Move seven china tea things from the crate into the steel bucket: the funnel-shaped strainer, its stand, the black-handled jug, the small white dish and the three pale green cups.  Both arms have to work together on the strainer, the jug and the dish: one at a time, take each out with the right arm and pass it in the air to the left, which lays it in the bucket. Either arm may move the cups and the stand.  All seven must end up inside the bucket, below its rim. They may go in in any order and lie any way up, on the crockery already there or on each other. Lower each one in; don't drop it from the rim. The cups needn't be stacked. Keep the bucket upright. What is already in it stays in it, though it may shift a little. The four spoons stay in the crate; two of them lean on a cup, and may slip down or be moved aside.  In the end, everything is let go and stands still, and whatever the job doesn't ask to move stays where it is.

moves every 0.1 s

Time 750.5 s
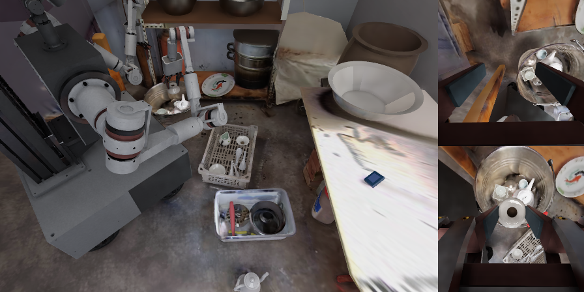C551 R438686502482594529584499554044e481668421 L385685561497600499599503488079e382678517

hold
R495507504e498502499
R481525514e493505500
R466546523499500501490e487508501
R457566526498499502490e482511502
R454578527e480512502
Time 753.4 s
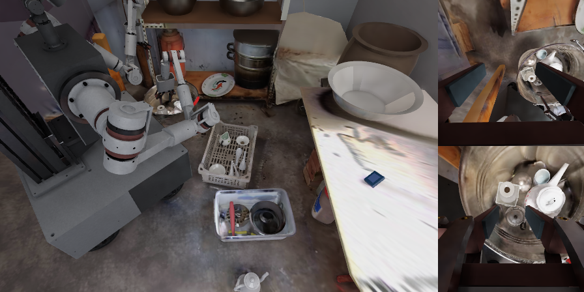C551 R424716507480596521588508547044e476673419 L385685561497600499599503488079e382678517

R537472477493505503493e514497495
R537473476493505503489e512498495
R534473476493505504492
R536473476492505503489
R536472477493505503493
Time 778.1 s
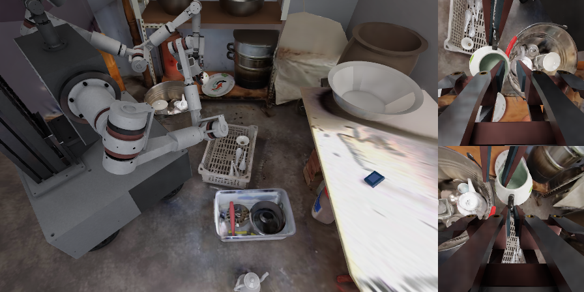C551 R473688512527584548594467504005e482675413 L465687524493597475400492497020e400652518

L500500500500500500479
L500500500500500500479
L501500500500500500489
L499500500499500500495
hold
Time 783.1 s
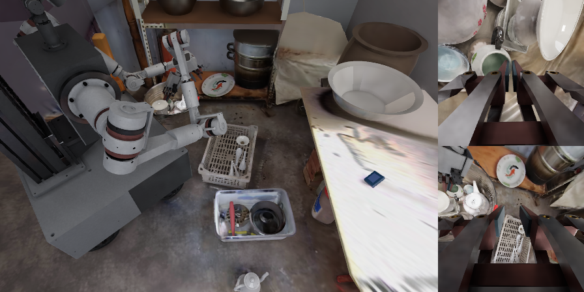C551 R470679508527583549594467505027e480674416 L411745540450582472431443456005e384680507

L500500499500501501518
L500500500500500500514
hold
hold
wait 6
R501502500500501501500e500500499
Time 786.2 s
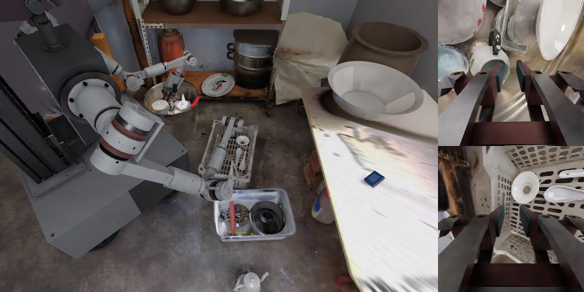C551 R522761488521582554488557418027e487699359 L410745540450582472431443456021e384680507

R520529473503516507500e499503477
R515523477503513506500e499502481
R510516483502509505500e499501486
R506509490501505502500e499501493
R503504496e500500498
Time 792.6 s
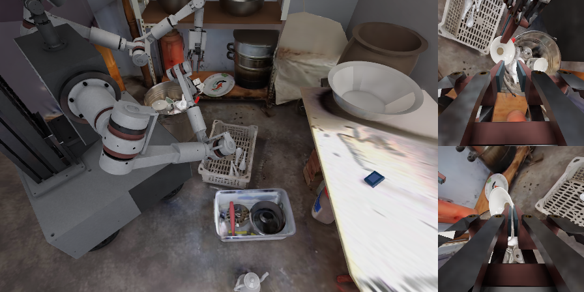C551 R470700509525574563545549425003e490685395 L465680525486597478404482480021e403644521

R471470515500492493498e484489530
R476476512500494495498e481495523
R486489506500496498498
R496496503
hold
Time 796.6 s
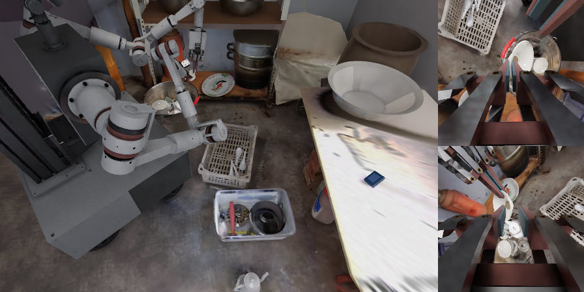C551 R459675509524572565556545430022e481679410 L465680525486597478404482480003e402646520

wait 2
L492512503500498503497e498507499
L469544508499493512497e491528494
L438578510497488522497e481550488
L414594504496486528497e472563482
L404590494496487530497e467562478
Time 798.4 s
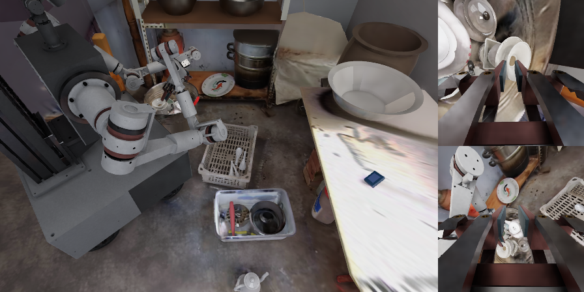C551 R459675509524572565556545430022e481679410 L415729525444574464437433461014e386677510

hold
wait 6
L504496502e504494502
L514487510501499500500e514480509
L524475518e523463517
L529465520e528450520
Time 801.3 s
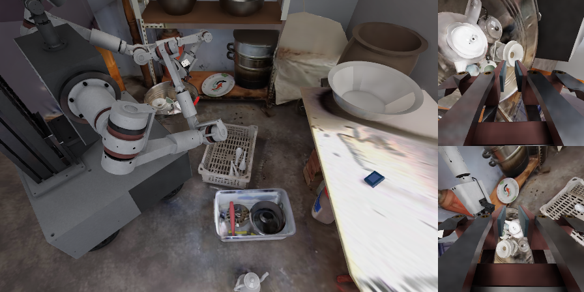C551 R459675509524572565556545430022e481679410 L430710534444574464436433461014e401650519

done
